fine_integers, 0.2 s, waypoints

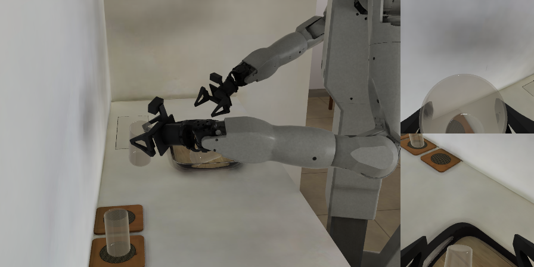R 545 -119 230, 58 67 -46, 80 -58 17, 89. L 638 392 326, 93 -31 -19, -26 -93 24, 65. Base. Camera 267 1529 813, 16 -91 -38, -98 -18 0
54470,-11930,23020,-21061,-12178,-13935,8939,63821,39183,32583,21751,-771,17326,6505,0,0,0

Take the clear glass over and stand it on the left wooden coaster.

54326,-12618,22441,-21295,-12125,-13580,8994,63752,41586,32077,22145,-430,17404,5002,0,0,0
